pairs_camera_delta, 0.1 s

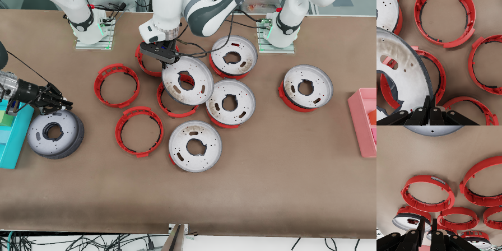R -465 -77 875, 65 25 72, -9 -91 40, 14. L -97 -249 931, -12 41 90, -94 -35 3, 4. Camera 1056, 0 -33 -95

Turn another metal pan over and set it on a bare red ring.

R: position x=-75 y=+22 z=+11 rotation rx=+7.9 ry=-11.7 rz=+16.9 grip=+1 | L: position x=-41 y=-5 z=+58 rotation rx=-2.9 ry=+19.3 rz=+1.3 grip=-3
